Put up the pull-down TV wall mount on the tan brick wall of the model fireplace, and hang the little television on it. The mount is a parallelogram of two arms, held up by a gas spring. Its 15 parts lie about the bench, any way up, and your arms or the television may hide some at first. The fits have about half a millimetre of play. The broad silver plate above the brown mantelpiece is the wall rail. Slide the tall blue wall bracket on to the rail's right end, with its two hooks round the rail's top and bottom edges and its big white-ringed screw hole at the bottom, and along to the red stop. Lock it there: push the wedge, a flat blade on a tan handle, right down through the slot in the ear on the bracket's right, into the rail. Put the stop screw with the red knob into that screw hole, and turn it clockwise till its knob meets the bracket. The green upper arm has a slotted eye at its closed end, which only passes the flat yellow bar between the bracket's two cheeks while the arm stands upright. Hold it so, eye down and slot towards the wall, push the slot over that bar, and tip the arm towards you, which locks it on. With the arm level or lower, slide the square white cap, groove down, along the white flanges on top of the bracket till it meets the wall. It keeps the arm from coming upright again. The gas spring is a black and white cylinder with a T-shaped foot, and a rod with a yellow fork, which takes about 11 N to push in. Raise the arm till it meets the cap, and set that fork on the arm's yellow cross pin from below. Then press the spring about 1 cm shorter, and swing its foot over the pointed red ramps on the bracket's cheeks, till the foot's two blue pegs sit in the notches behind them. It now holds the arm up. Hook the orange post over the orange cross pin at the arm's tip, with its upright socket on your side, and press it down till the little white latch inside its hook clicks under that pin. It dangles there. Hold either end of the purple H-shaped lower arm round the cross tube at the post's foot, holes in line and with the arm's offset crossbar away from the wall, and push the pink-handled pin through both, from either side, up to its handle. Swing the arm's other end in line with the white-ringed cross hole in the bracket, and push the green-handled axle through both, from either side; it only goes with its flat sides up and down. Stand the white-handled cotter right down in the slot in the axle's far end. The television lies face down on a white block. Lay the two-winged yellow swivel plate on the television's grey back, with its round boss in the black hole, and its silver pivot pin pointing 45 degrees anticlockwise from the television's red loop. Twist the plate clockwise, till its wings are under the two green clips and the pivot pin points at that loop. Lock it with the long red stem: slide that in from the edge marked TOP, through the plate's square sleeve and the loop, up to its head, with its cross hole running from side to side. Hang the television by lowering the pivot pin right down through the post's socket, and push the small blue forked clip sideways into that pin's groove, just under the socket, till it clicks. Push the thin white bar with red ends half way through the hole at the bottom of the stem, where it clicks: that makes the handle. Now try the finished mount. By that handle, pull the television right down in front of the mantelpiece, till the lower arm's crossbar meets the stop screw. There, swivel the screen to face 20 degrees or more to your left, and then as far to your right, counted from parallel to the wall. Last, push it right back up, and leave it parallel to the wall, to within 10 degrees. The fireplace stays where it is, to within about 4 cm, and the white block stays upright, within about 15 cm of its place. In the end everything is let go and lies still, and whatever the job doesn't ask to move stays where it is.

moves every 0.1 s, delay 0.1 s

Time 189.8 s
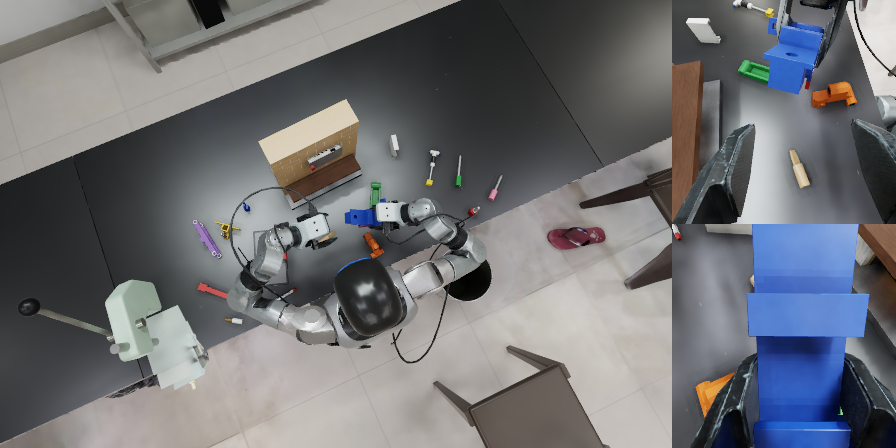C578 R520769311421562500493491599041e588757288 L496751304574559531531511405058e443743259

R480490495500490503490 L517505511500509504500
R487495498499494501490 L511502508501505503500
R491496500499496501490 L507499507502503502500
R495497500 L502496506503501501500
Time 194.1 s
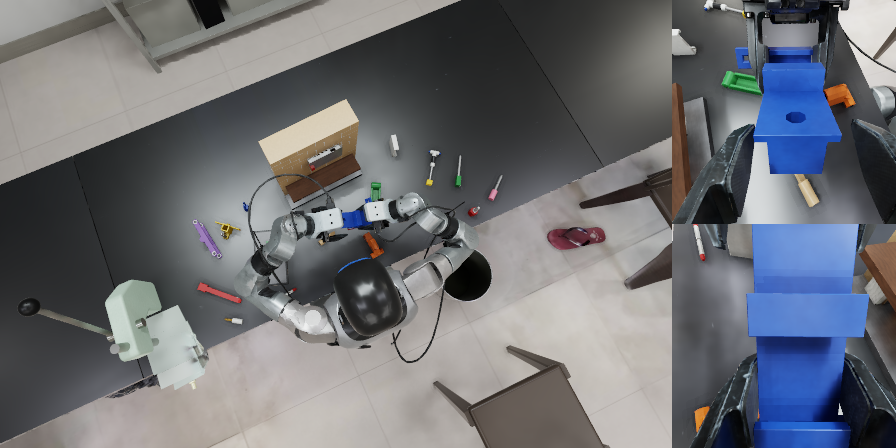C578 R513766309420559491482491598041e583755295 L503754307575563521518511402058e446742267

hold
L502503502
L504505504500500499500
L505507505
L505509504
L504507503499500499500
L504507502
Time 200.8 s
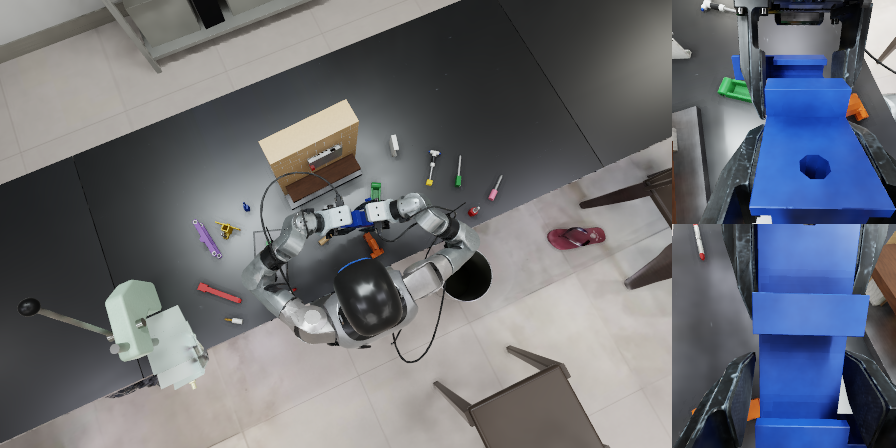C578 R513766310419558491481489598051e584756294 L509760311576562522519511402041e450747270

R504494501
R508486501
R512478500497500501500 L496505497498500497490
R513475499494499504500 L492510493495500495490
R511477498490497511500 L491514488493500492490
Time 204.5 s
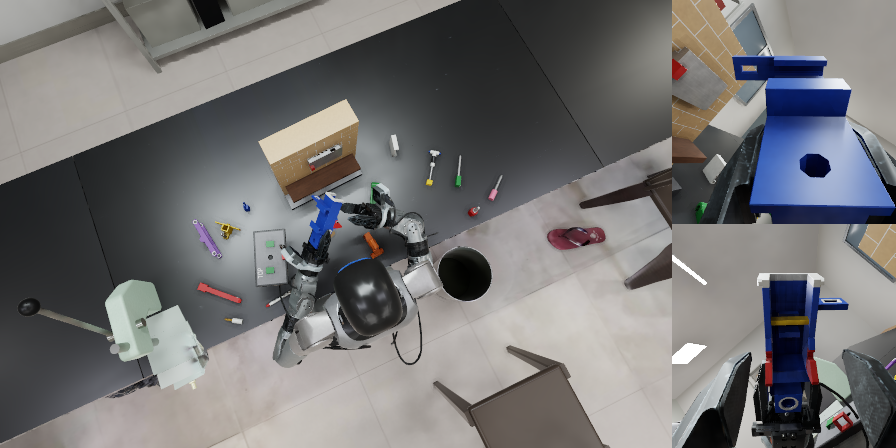C578 R504743311416446500457566562057e561781275 L491745302530447580550438440041e465779222

R498496493501497502500 L507502496
R498496493501497502500 L507500495
R498496493500497501500 L507500495500503498490
R498496493500497501500 L507500495499503498490
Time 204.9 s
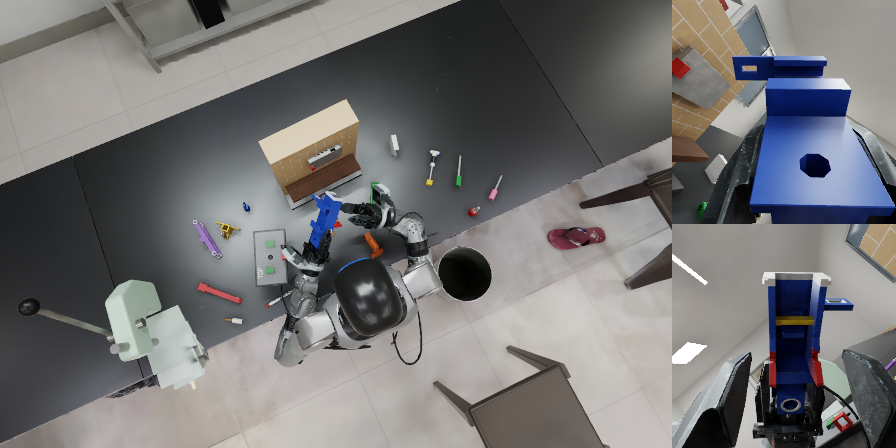C578 R504743311416446500457566562057e561781275 L492746302529448580550437441041e466779222

R498496493500497502500 L506500496499503498490
R499495493501497502500 L506500495499503498490
R499495493501497502500 L507500495500503498490
R499496493501497502500 L507500495500503498490
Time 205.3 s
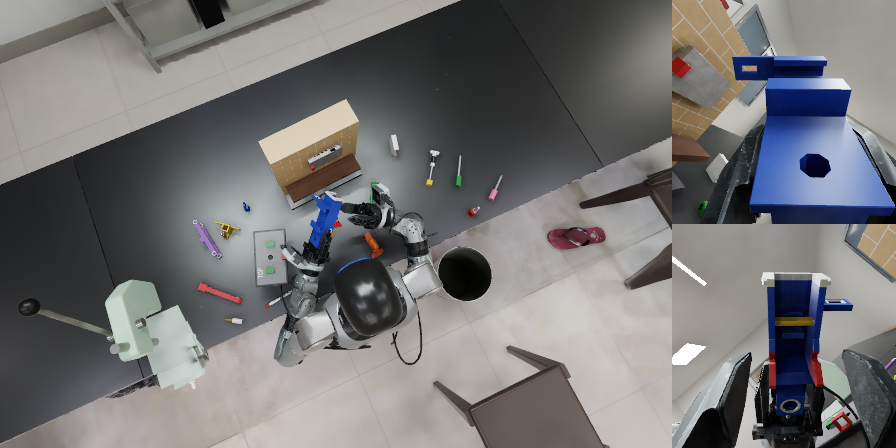C578 R504743311416446500458566562057e561781275 L492746303529448580551437441041e466779222

R499495493501497502500 L507499495500503498490
R499496493501497502500 L506500495500503498490
R498496493501497502500 L507500495500503498490
R498496493501497502500 L506500495500503498490
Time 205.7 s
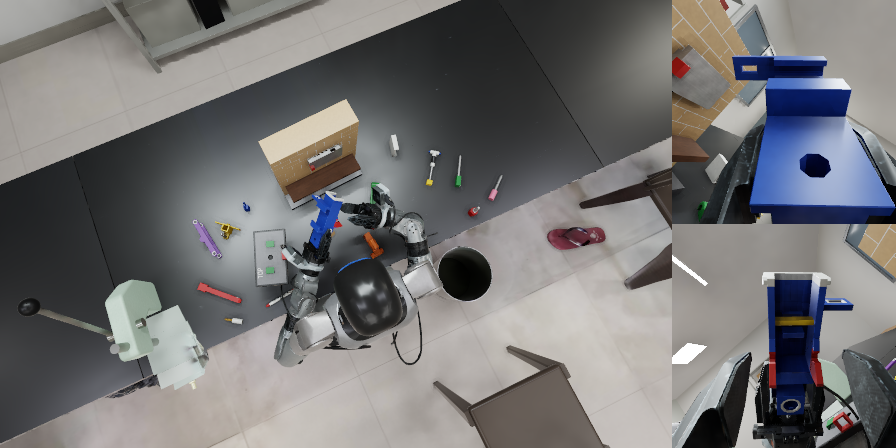C578 R504743311416446500457566562057e561781275 L492746302529448580551438441041e466779222

R498496493501497501500 L506500496499503498490
R498496493501497501500 L506500496499503498490
R498496493501497501500 L506500495499503498490
R498496493501497502500 L506500495500503498490
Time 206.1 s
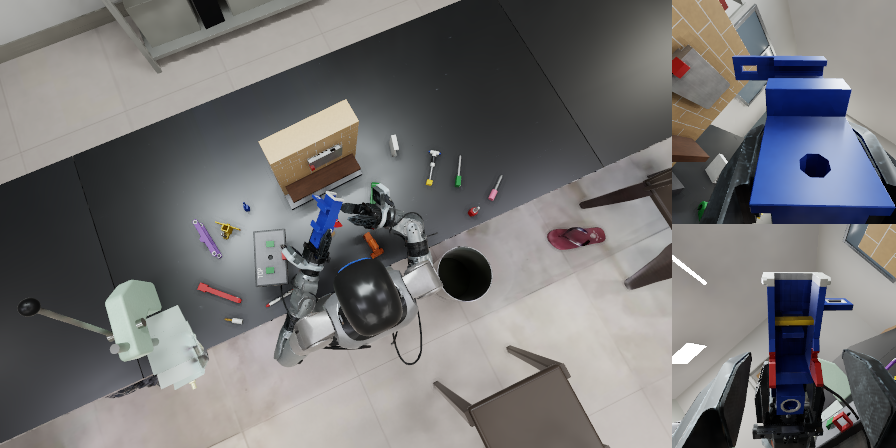C578 R504743311416446500457566562057e561781275 L492746303530448580551438441041e466779222

R499496493501497502500 L506500495500503498490
R498496493501497502500 L506500495500502498490
R498496493501497501500 L506500496499502497490
R498496494500497501500 L506500496499502497490
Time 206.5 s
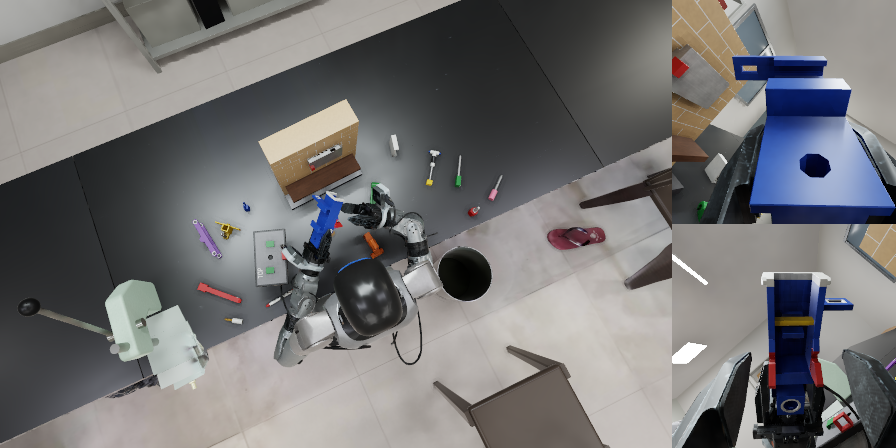C578 R504743311416446499457566562057e561781275 L492746302530448580551438440041e466779222

R498496493500497501500 L506500495499503498490
R499495493501497502500 L507500495500503498490
R499495493501497502500 L507500495500503498490
R499495493501497502500 L507499495500503498490
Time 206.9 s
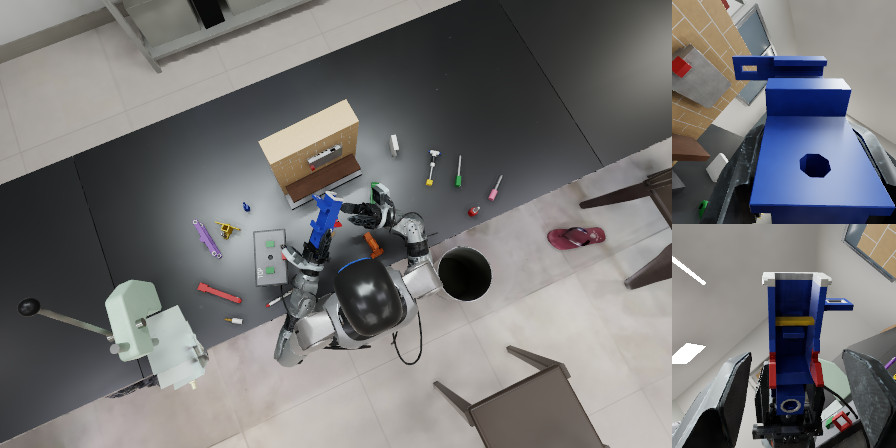C578 R504743311416446500458566562057e561781275 L492746303529448580551437441041e466779222

R499495493501497502500 L507500495500503498490
R499495493501497502500 L507500495500503498490
R499495493501497502500 L506500495500503498490
R499495493501497502500 L506500495499503498490
R499495493501497502500 L506500495499503498490
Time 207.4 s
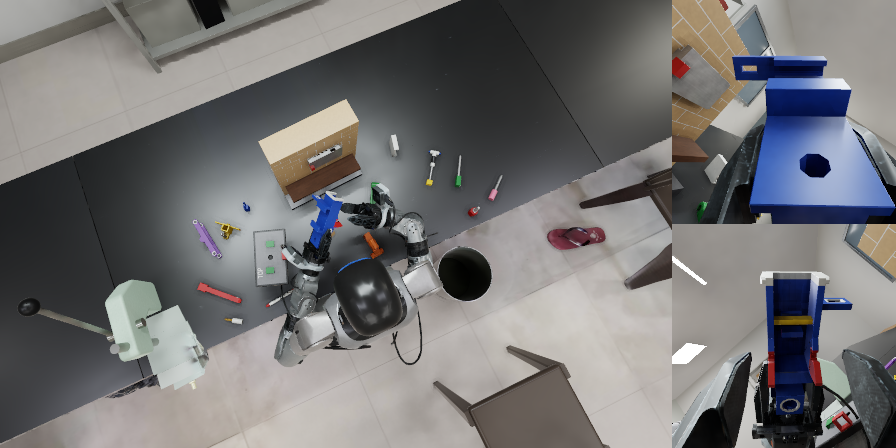C578 R504743311416446500458566562057e561781275 L492746303529448580550437440041e466779222

R499496493501497502500 L506500495499503498490
R499497495 L506500495500503498490
R499499498 L506500495500503498490
L506500495500503498490
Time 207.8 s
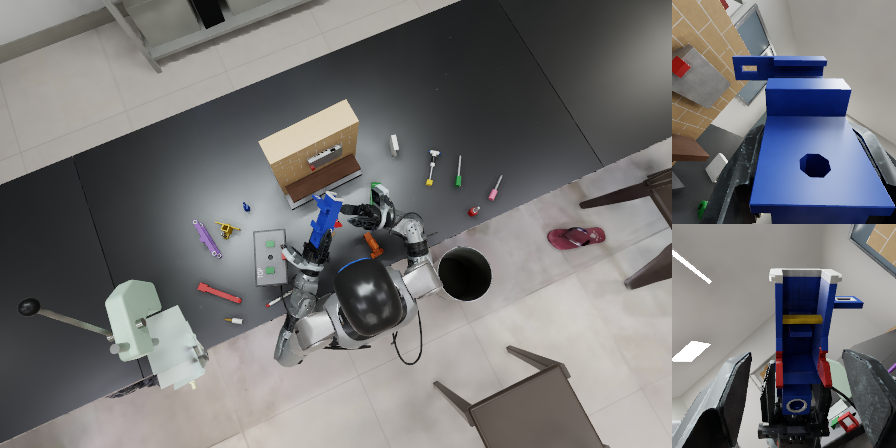C578 R504742310416445498455565561057e561781275 L492746302530448580551437441041e466779222

L506500496499502498490
L506500496499502498490
L506499496
L505499496
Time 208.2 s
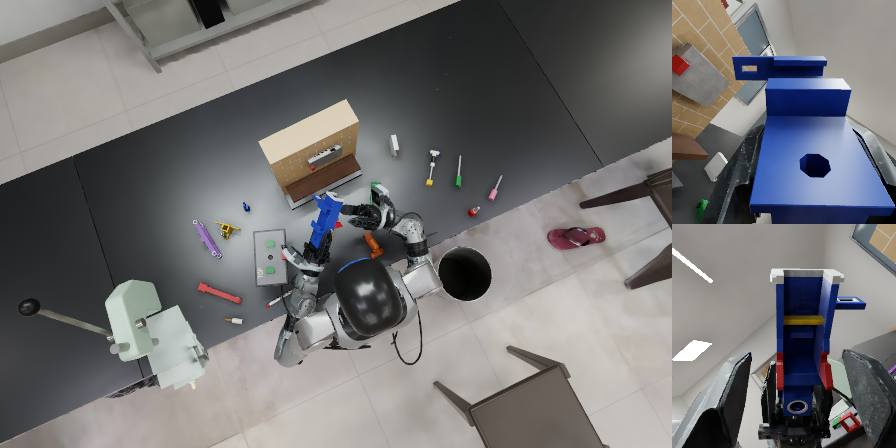C578 R504742309417445497455565561057e561781275 L492746302530448580550437441041e466779222

L505499496
L505500496
L504500496
L505500496
L505499497
L505499497
L505499496
L505499496
L505499497
L505499497
L505500497
L505500497
L505500497
L505500496
L505500497
L504499497
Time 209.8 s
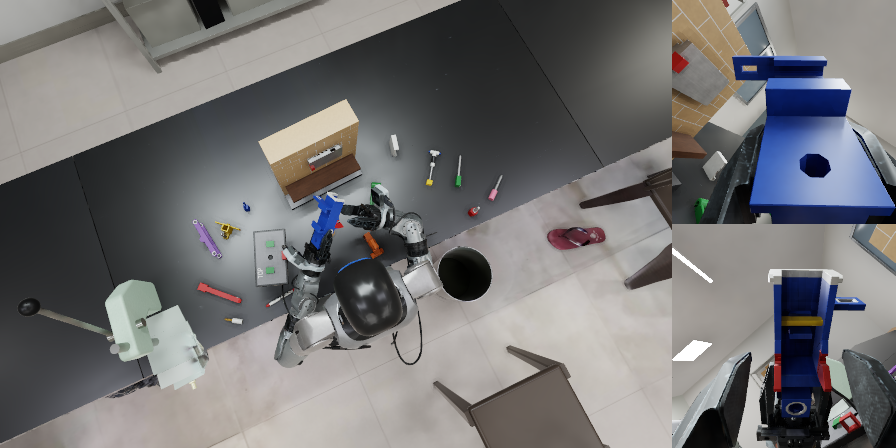C578 R503742309417445497455565561057e561781275 L493746302530448580549436441041e466779222

L503498497
L503498497
L503499497
L503499497
L503499498
L503499498
L503499497
L503499497
L503499498
L503499498
L503499498
L503499497
L503499497
L503499498
L503500498
L503500498
L503500498
L503500498
L503500498
L502500498
L501499498
L501499499
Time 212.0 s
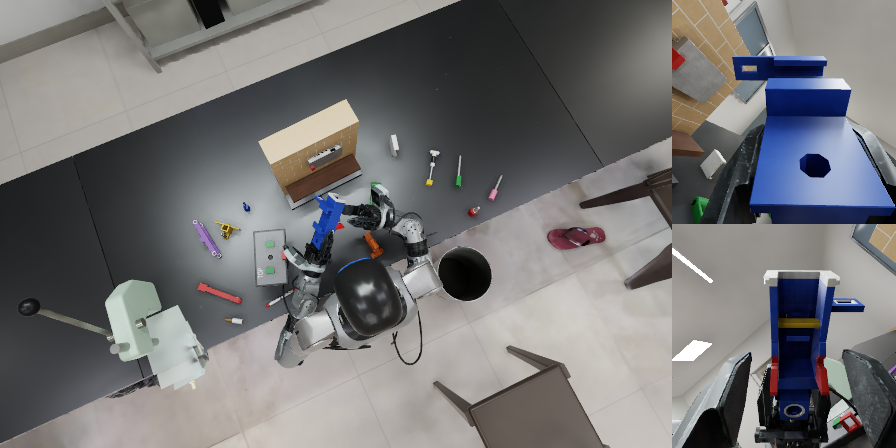C578 R503742309417445497455565561057e561781275 L493746302530448580548436440041e466779221

hold
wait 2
R495496501499500501500
R490493502498501502500
R487491502
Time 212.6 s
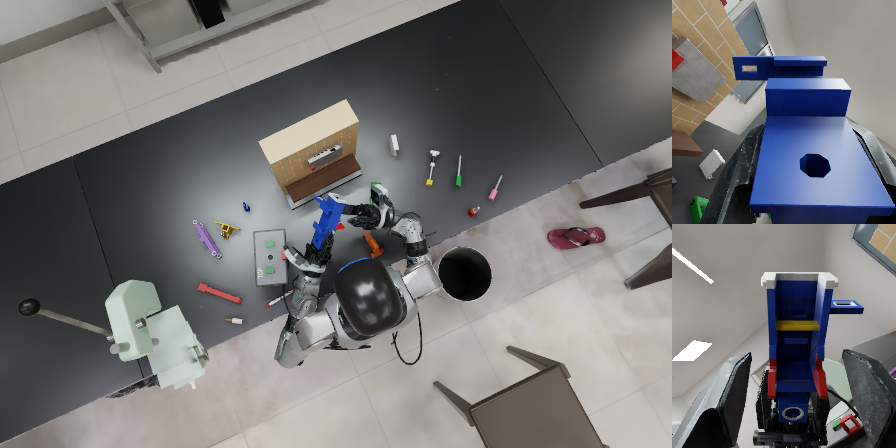C578 R503742310417444498455565561057e560781276 L493746302530448580548436440041e466779221

R488491500
R489491498
R489491498
R492493498
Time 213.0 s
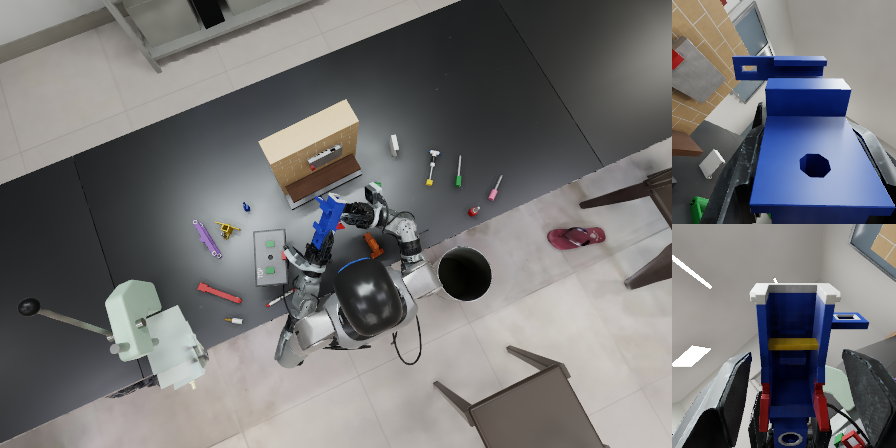C578 R498739311417444499455565561057e557781277 L493746302530448580548436440041e466779221

R494495498
R497497498500499501473
R499497498500499501473
R500498499500499501484
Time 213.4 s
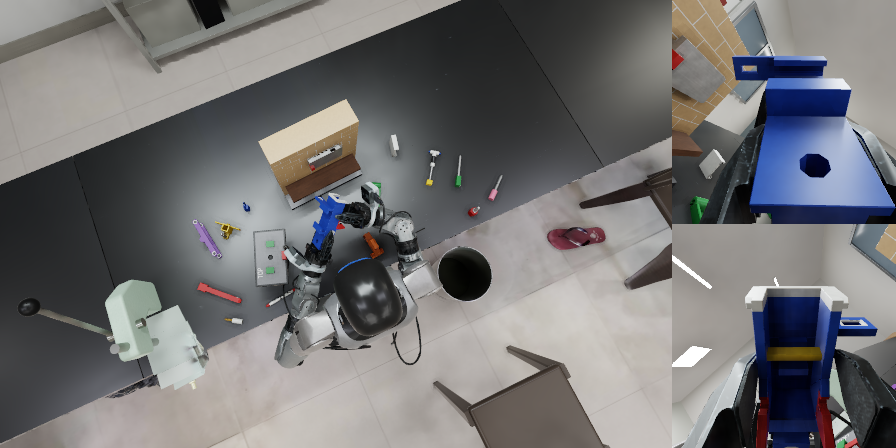C578 R497738310418443499455565561043e555781278 L493746302530448580548436440041e466779221

R499499500500500500490
R499499500500500500489
R500499500499500500489
hold
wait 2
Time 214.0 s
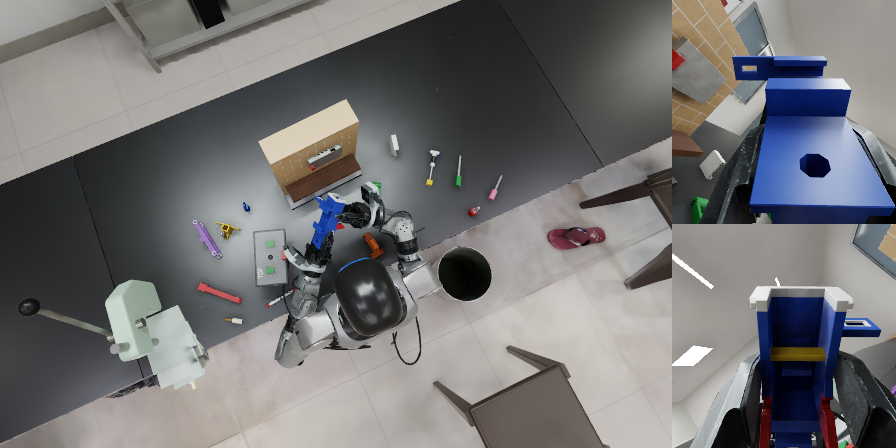C578 R496737310418443499454565561041e555781278 L493746302530448580548436440041e466779221

hold
L500500499
L500499499
L500499500500500500514
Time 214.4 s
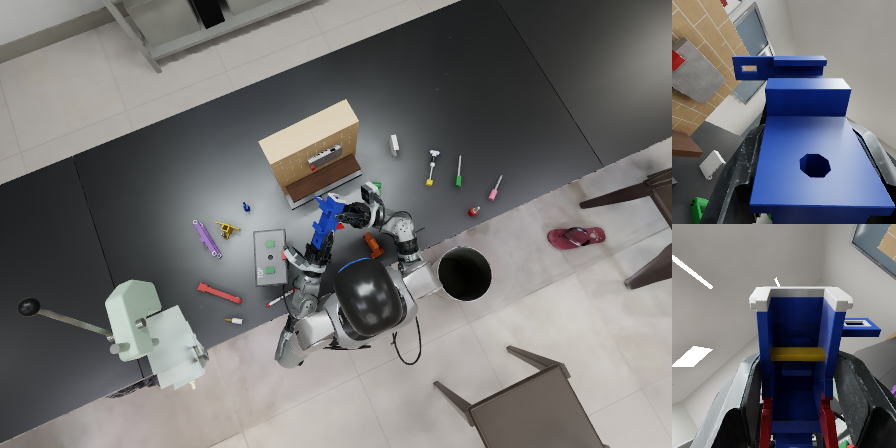C578 R496737310418443499454565561041e555781278 L493746301530448580548436440041e466779221

L500500500500501500512
L499501501500500500508
L498502502
L498503502
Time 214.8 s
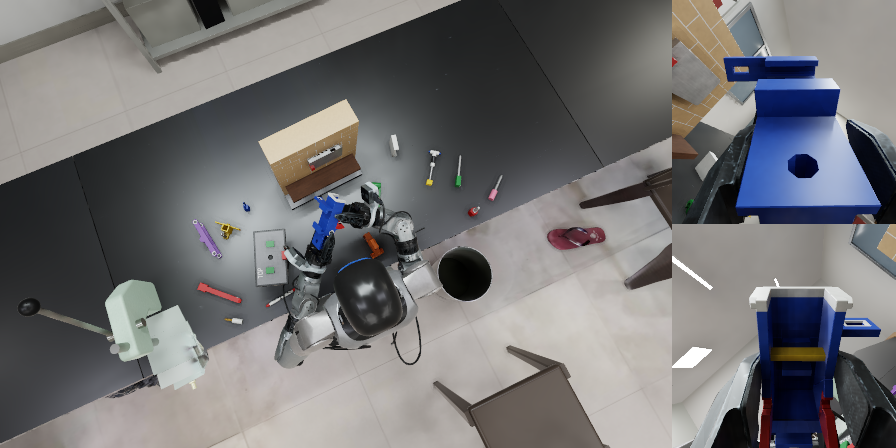C578 R496737310418443499455566560041e555781278 L494745301531446579548437439052e466779221

L498503502
L498503502
L498503503
L498503503
L498503503
L498503503
L498503503
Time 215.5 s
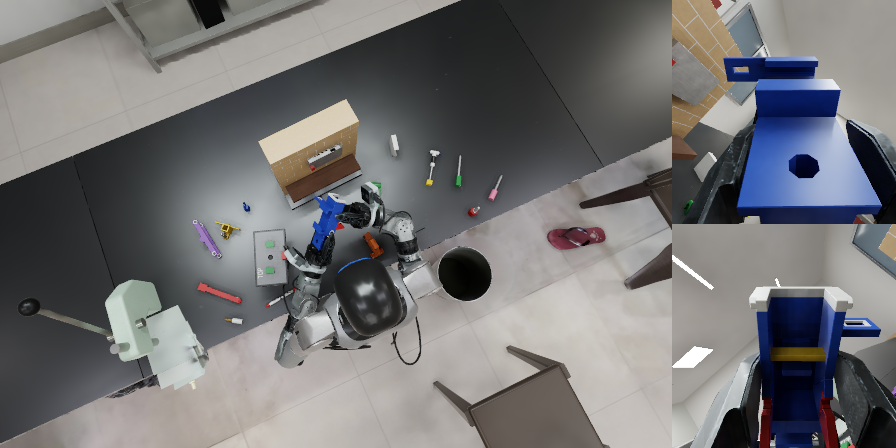C578 R496737310418443499454565560041e555781278 L494745301531446578548437438052e466779221

L498503502
L498503502
L499502501
hold
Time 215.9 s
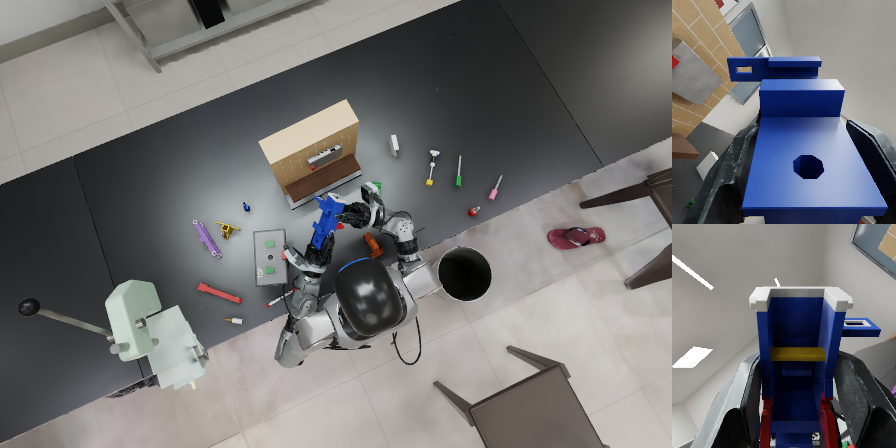C578 R496737310418443499454565560041e555781278 L493746301530447579548437439052e466779221

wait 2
R501495504502504497490 L497505494
R503489508503507494490 L495509488
R507482513506513490490 L493510485
R510479519508518487490 L494508486
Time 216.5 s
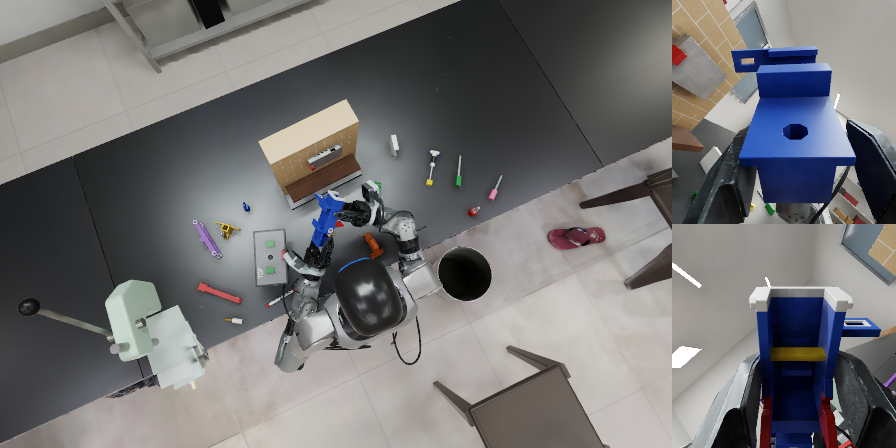C578 R496736312414448503462567564041e556781280 L493748299530448580548436440052e467778218

R512481524509522484490 L495506490
R514483528509524483490 L497503492
R516489533509526483490 L498500495
R516490529509524484490 L499501498
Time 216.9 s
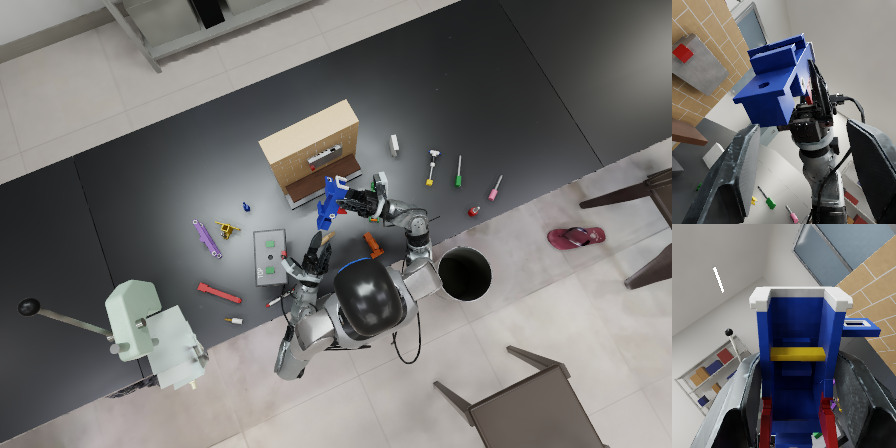C578 R499731320408467521494563577041e561777287 L491750295530447579548437440052e467775214

R517495530509525483490
R517497531510526483490
R518501532510526483490
R518504533511527483490
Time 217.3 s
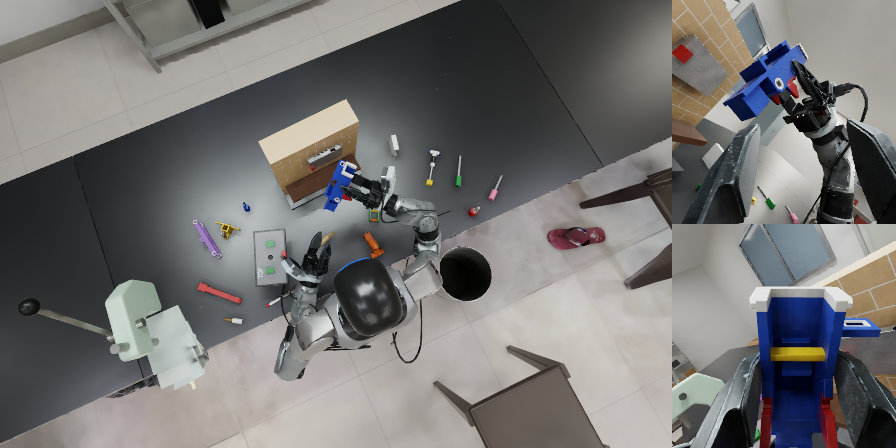C578 R504731330411483543529552580041e566773293 L491750295530447579548437439052e467775214

R519509534511527482490
R518512533511527481490
R518516533511527481490
R518517532511526482490
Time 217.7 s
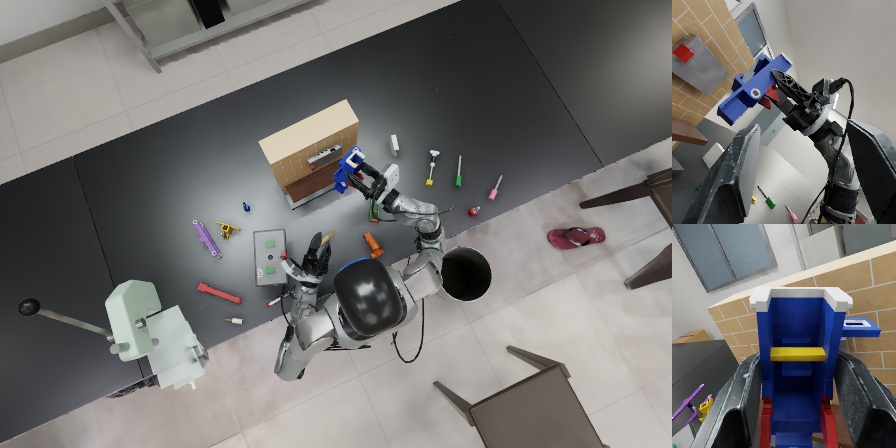C578 R508735340425495566561532572041e568770295 L491750295530447579548437440052e467775213

R518517529510524484490
R518518526509522485490
R517517523508519488490
R516515521508517490490
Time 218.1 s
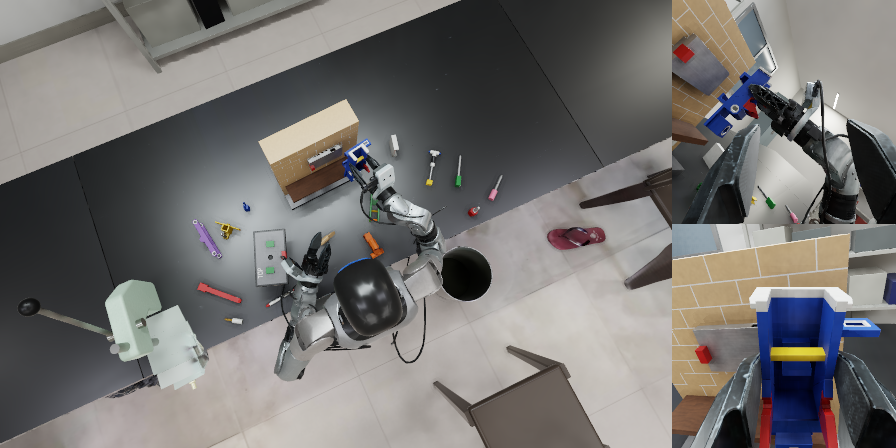C578 R512743348443501582582511557041e567771294 L491750295530447579548436440052e467775213

R505507521506512494490
R496500520505507496490
R494495517504504499490
R498495513503504499490 Le495498501
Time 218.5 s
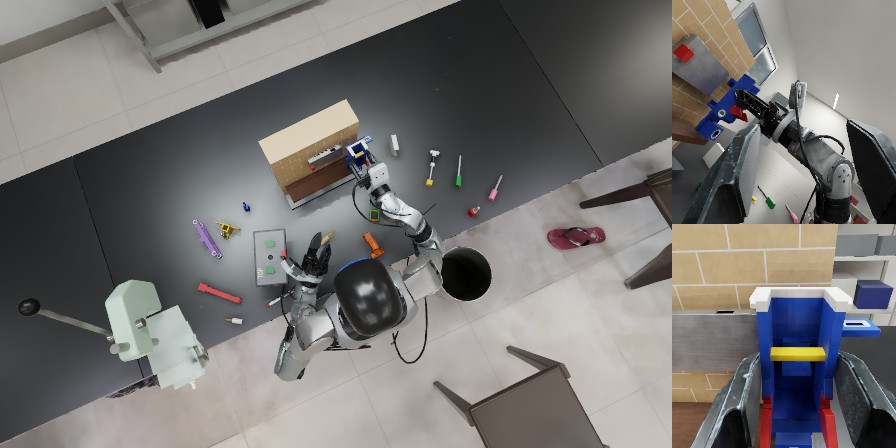C578 R512748354451502587587503549041e566772294 L491750295530447579548436440052e467775213

R502495508502503500490 Le495498501
R504493506502503500490
R506493505502503500490
R506493505502503500490
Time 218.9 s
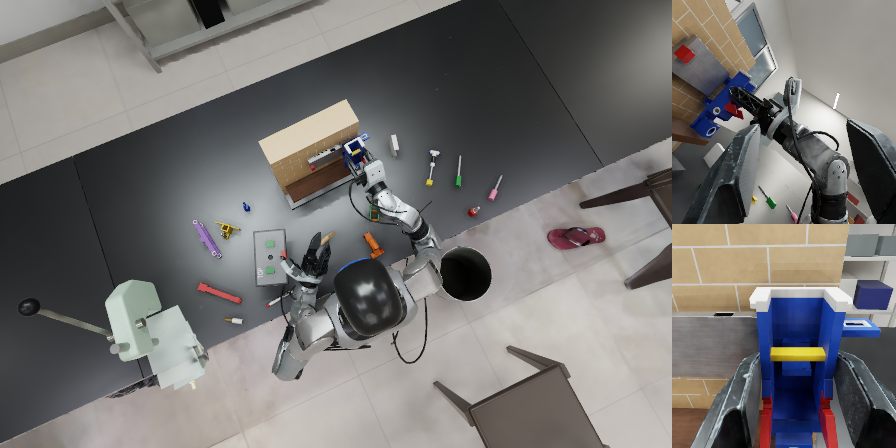C578 R510748356451502587587502549041e564772295 L491750295530447579548437440052e466775214

R506493504502503501490
R506493504503503501490
R506493504503503501490
R506492504503503501490
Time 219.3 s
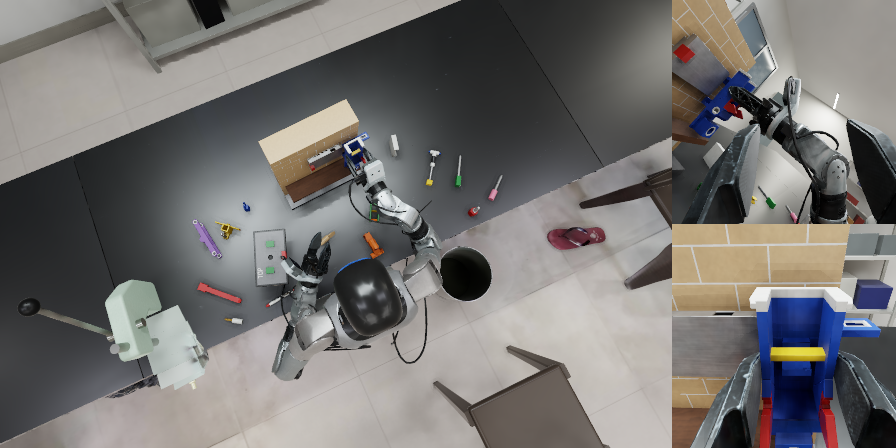C578 R510748356452502587587502548041e564772295 L491750295530447579548437440052e466775214

R507493505502503500490
R507493505502503500490
R506493504502503500490
R507492505503503501490
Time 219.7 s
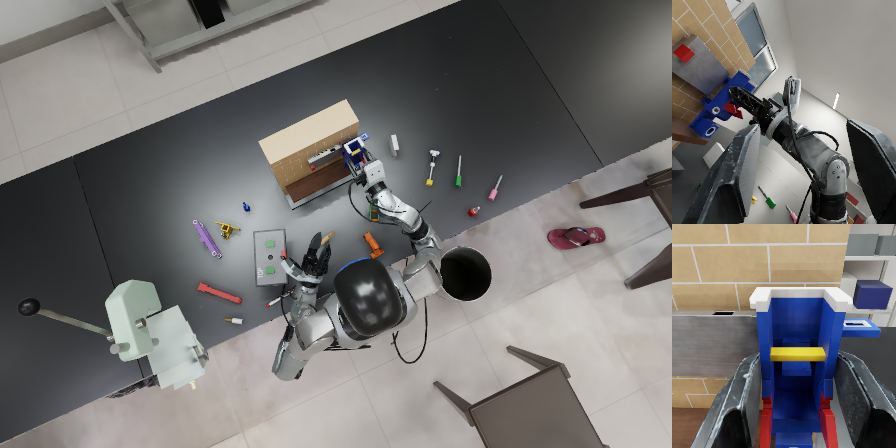C578 R510748356452502587588501548041e564772295 L491750295530447579548437440052e466775214

R507492505503503501490
R506492504503503501490
R507493504502503501490
R507493505502503501490
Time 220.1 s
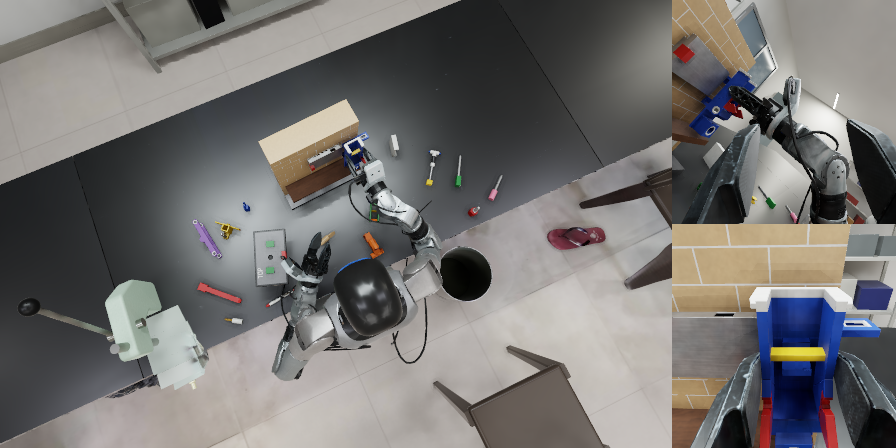C578 R510748356452502587587502548041e564772295 L491750295530447579548437440052e466775214

R507493504502503501490
R507493504502503501490
R507493504502503500490
R507493504502503500490
R507493504503503501490
R507491505503503501490
R506491504503503501490
R506492504503503501490
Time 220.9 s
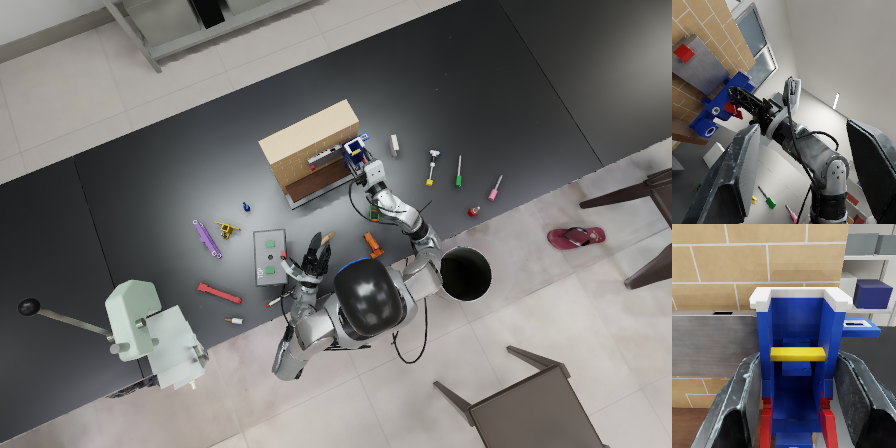C578 R510748356452502588588502548041e564772295 L491750295530447579548437440052e466775214

R506492504503503501490
R506492504503503501490
R506493504503503500490
R506493504502503500490
R505494504502502500490
R504495503
R504495503
R504495503
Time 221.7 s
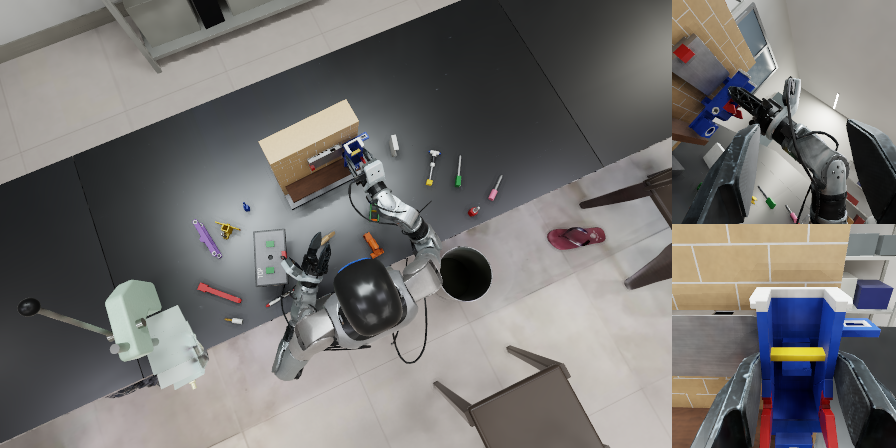C578 R510748355451502587587502549041e564772295 L491750295530447579548437440052e466775214

R505494503502502501490
R506494504502503501490
R506494504502503501490
R507492505502503501490
R509491506503504501490
R508491505503503501490
R508491505503503500490
R508491505503503500490
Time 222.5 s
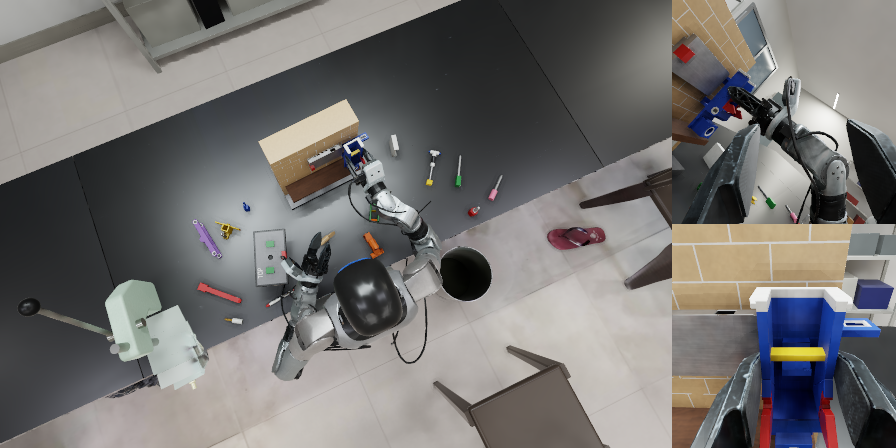C578 R510749355451502587587502549041e564772295 L491750295530447579548437440052e466775214

R508492505503503501490
R507492505502503501490
R507492505502503501490
R507492505502503501490
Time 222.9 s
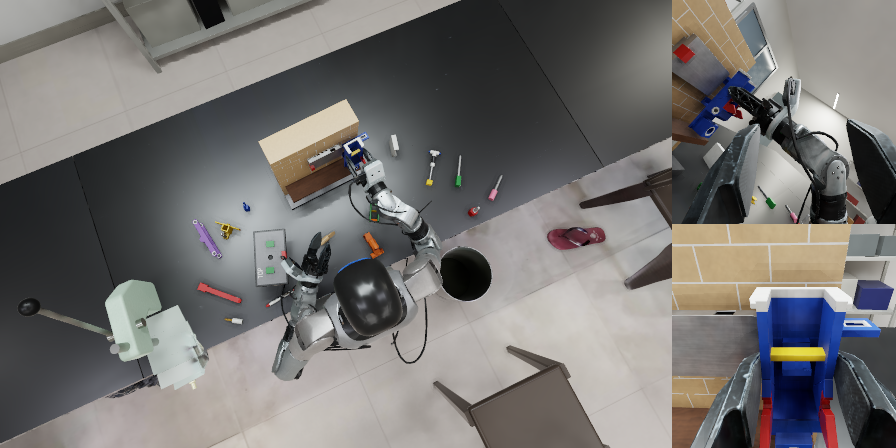C578 R510748356451502587587502549041e564772295 L491750295530447579548436440052e466775214

R507492505502503501490
R507492505503503501490
R507493504503503500490
R507493504503503501490
R506493504502503500490
R506492504502503500490
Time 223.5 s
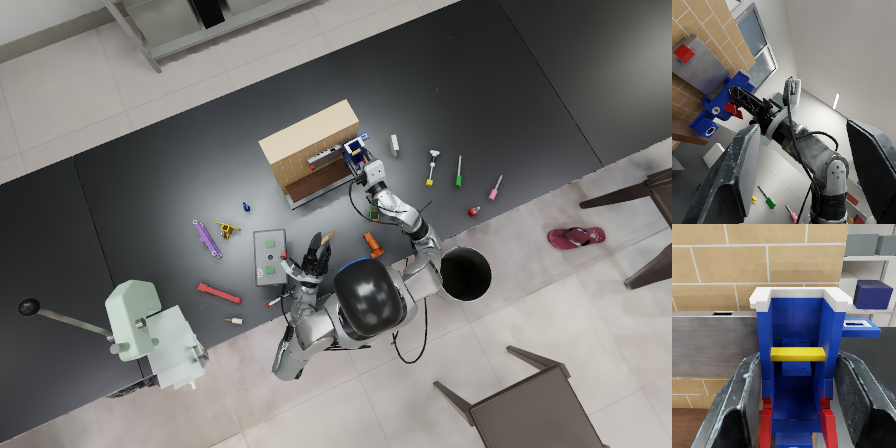C578 R510748356451502587587502549041e564772295 L491750295530447579548436440052e466775214

R506492504502503500490
R506492504503503501490
R506491504503503501490
R506491504503503501490
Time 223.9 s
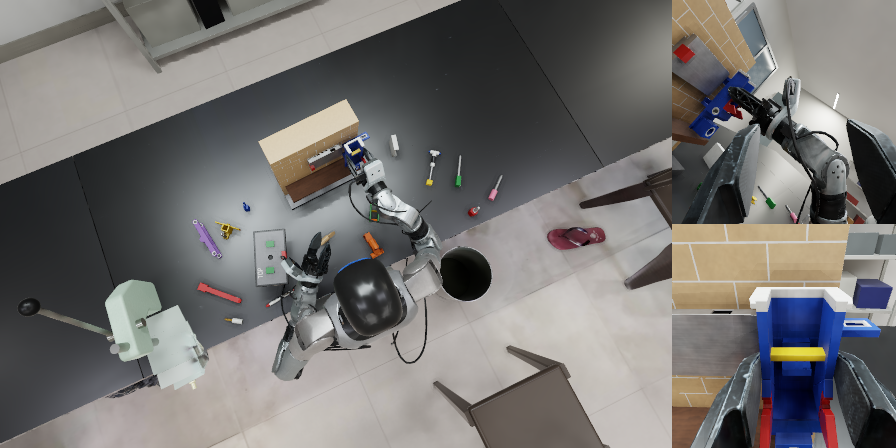C578 R510748356452503587588501548041e564772295 L491750295530447579548436440052e466775214

R506492504503503501490
R506492504503503501490
R506492504503503501490
R506493504503503501490
R506493504502503501490
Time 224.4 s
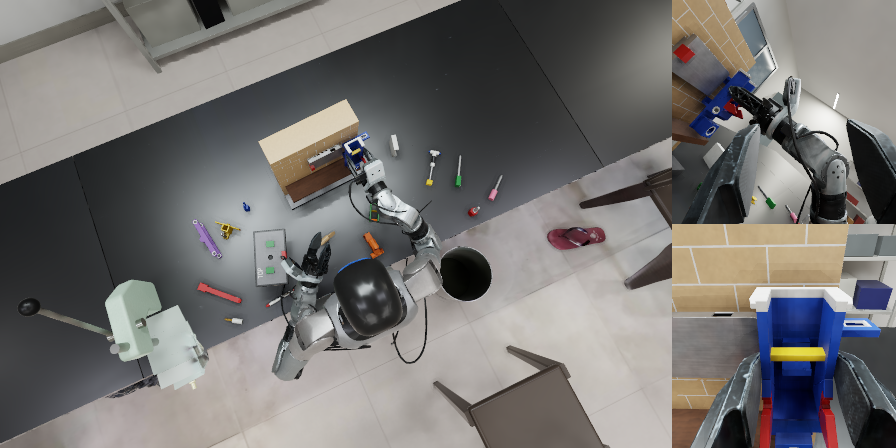C578 R510748356452502588588502548041e564772295 L491750295530447579548436440052e466775214

R505494503
R505495503
R505495503
R504494502
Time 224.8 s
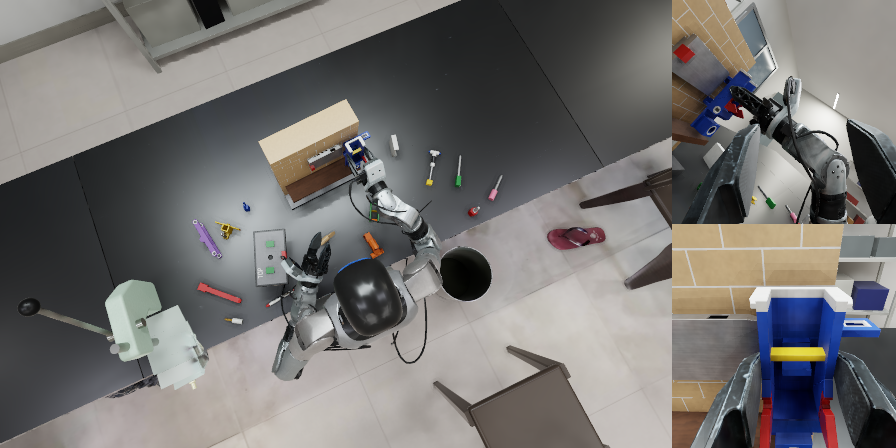C578 R511748356453502588588502547041e564772295 L491750295530447579548436440052e466775214

R504494502
R504494502
R504494502
R504494502
R504494502
R503495502
R502497501
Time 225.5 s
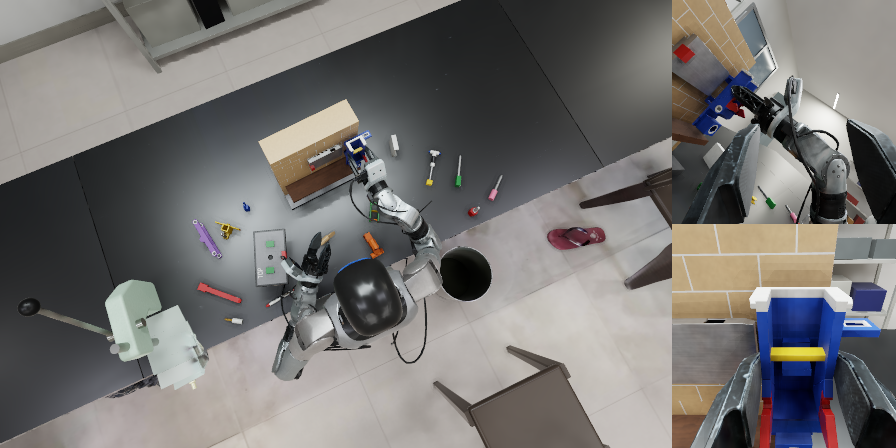C578 R511747356454501589589502546041e564772295 L491750295530447579548436440052e466775214

R501498501
R501498501
R501498501
R501498501
hold
R501499501
R501499501
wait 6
R500498502501500500490
R499497503502501499490
R499497503
R499499502
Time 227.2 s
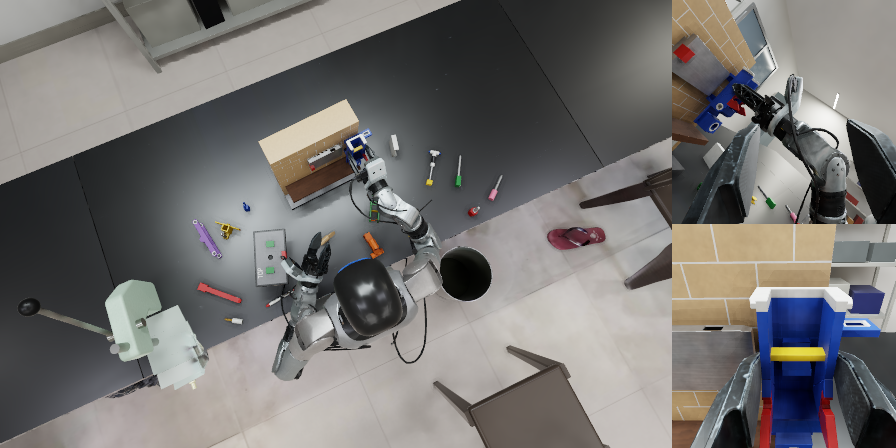C578 R511746357454499589589501546041e564771296 L491750295530447579548436440052e466775214

hold
hold
hold
hold
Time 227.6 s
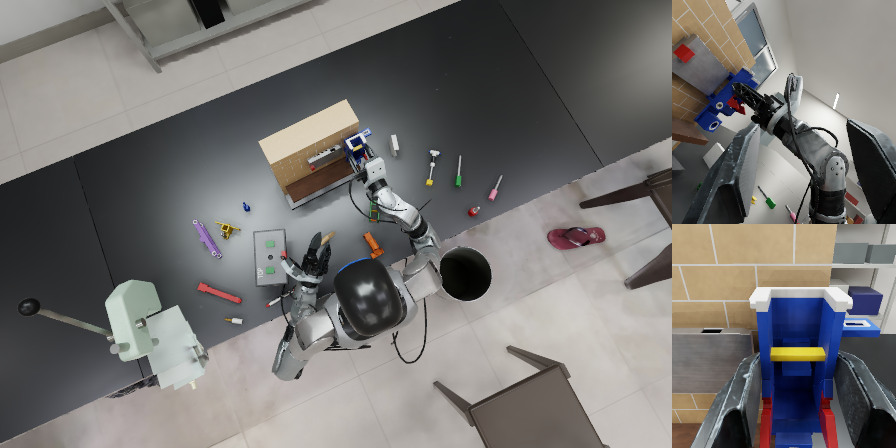C578 R511746358455499589589501545041e563771296 L491750295530447579548436440052e466775214

hold
R498500499501500500507
R496500498
R497500498
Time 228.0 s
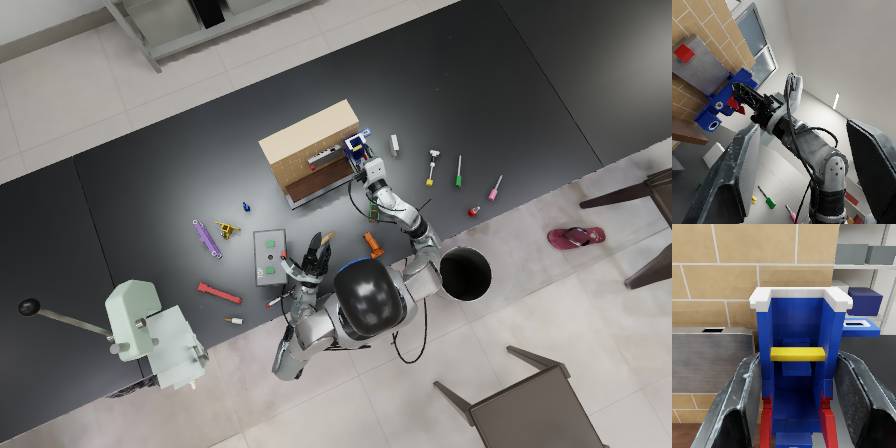C578 R511746357455498589589500545041e563771296 L491750295530447579548436440052e466775214

R496500497
R496500497
R495500497
R495500497
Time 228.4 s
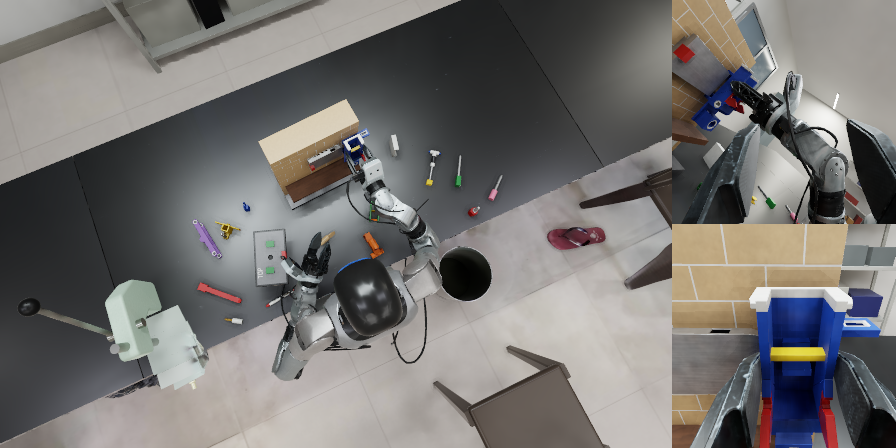C578 R510746357455498589589500545041e562771296 L491750295530447579548436440052e466775214

R495500496
R495500496
R495500497
R495500497
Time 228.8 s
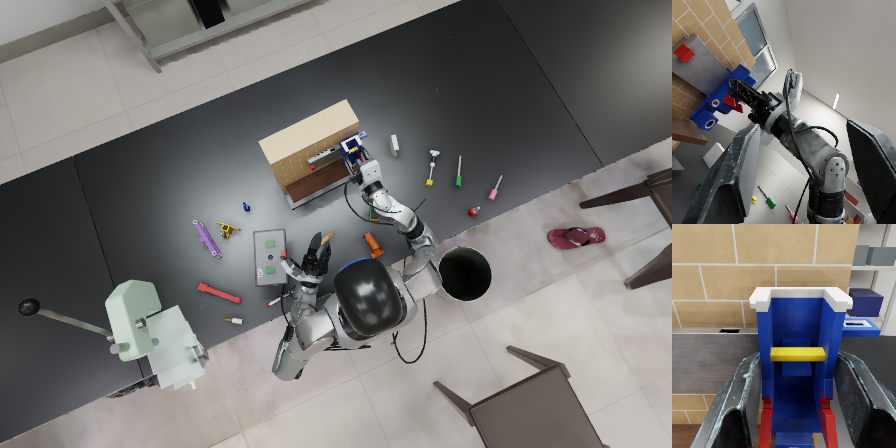C578 R508746356455498589589500545041e561772296 L491750295530447579548436440052e466775214

R495501496
R494501496
R493501496
R492500496
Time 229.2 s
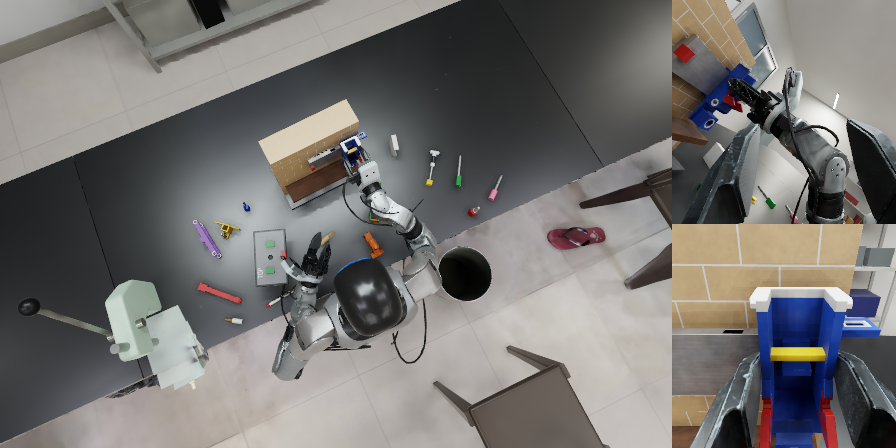C578 R508746356456498590590500544041e560772296 L491750295530447579548436440052e466775214

R500500500500500500500
hold
hold
hold
